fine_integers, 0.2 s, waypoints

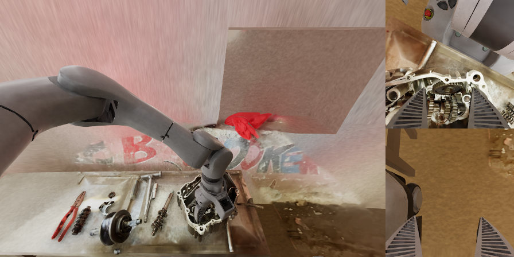R 150 -410 -120, 14 0 -99, -1 -100 0, 119. L 339 -40 113, 0 1 -100, -45 89 1, 89. Base. Camera 42 23 721, 84 0 -54, 0 -100 0
14968,-41011,-12035,-31326,94,-2223,11895,33930,-3951,11271,-7329,30548,82,8887,0,0,0

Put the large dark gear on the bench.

14979,-41013,-12020,-31335,94,-2221,11901,33852,-3968,9325,-7272,30555,132,9026,0,0,4
